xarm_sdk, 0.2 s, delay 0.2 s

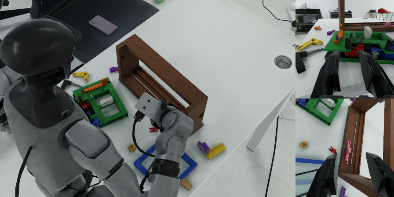R 235 -129 179, 30 64 -70, 88 9 46, 41. L 115 156 37, 97 -24 2, -24 -97 0, 28. Camera -168 -475 1054, 40 38 -84, 69 -72 0
right.set_servo_cartesian([234.8, -129.2, 179.3, 146.8, -32.9, 115.1])
right.set_gripper_position(436)
left.set_servo_cartesian([114.9, 156.2, 36.8, -1.8, -88.9, 167.9])
left.set_gripper_position(295)

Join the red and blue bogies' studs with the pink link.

right.set_servo_cartesian([234.3, -121.9, 169.7, 149.0, -17.4, 125.8])
right.set_gripper_position(447)
left.set_servo_cartesian([114.9, 156.0, 36.9, -3.3, -88.8, 169.4])
left.set_gripper_position(305)
